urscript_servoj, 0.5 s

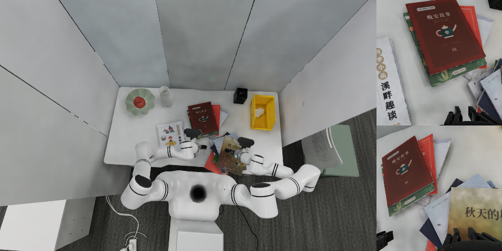R joints 18 69 -149 -123 -155 -50 267, 258 -198 88, 35 23 -91, -10 -95 -28, 19. L joints -43 -117 137 100 153 82 -256, 273 -26 84, 26 -27 -93, -10 -96 25, 14. Camera 16 49 1310, 30 1 -95, 6 -100 0
servoj([0.3109, 1.2111, -2.5965, -2.1397, -2.7055, -0.8758, 4.6570]) # right
rq_move(176) # right
servoj([-0.7470, -2.0452, 2.3876, 1.7384, 2.6697, 1.4281, -4.4721]) # left
rq_move(199) # left

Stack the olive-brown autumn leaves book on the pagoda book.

servoj([0.1413, 0.8804, -2.6278, -1.9927, -2.4176, -0.4713, 4.4500]) # right
servoj([-1.2913, -2.2582, 2.3315, 1.1744, 2.4014, 1.2201, -4.4338]) # left
rq_move(202) # left
